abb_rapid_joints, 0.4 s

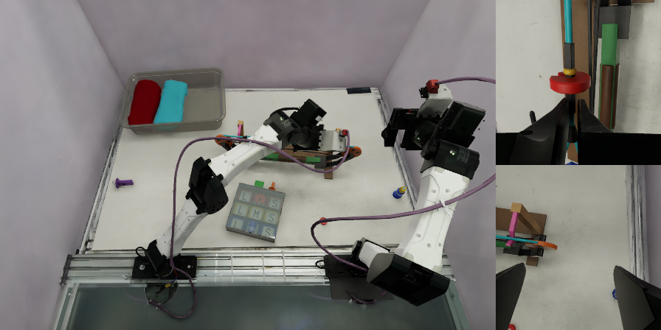R joints -27 63 79 -49 -24 -14, 291 -383 323, 86 1 -51, 1 -100 -1, 82. L joints -54 137 141 -55 4 50, 363 -162 172, 33 -55 -77, -88 11 -46, 8. Camera -172 23 944, 51 2 -86, 0 -100 -2
T_ROB_R: MoveAbsJ [-27.2,63.4,79.1,-49.4,-24.4,-14.2], vmax, fine, tool0;
T_ROB_R: g_MoveTo 82.1;
T_ROB_L: MoveAbsJ [-53.9,136.7,141.4,-54.7,3.9,49.9], vmax, fine, tool0;
T_ROB_L: g_MoveTo 7.7;

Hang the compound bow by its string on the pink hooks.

T_ROB_L: MoveAbsJ [-54.0,137.0,141.8,-55.3,3.8,50.0], vmax, fine, tool0;
T_ROB_L: g_MoveTo 47.2;
